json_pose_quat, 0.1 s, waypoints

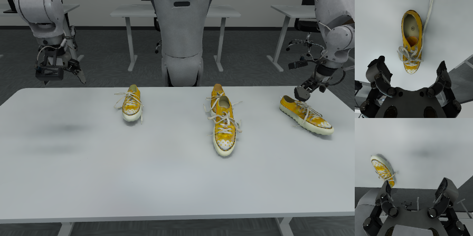R 448 -408 197, -1 0 -100, 5 -100 0, 119. L 386 518 112, -13 -6 -99, -43 90 0, 121. Camera 1121 -27 559, -80 1 -60, 1 100 1
{"right": {"position": [0.448, -0.408, 0.197], "rotation": [0.002, 1.000, 0.027, -0.003], "gripper": 0.119}, "left": {"position": [0.386, 0.518, 0.112], "rotation": [0.067, 0.220, -0.973, 0.013], "gripper": 0.121}}

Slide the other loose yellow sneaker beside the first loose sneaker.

{"right": {"rotation": [-0.001, 1.000, 0.029, -0.003], "gripper": 0.120}, "left": {"position": [0.406, 0.528, 0.072], "rotation": [0.026, 0.218, -0.975, 0.005]}}
